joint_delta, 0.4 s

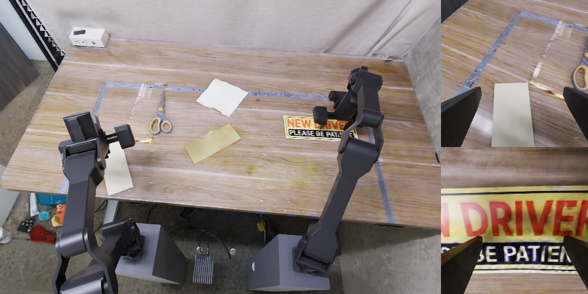R joints -17 142 125 -73 0 -17, 459 -391 18, 0 1 -100, 0 -100 -1, 84. L joints 21 57 37 -23 -2 -2, 280 366 144, 67 30 -68, 40 -92 0, 85. Camera -103 3 838, 48 1 -88, 7 -100 2

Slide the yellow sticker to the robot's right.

R498371416506487499502 L500500500500500500499
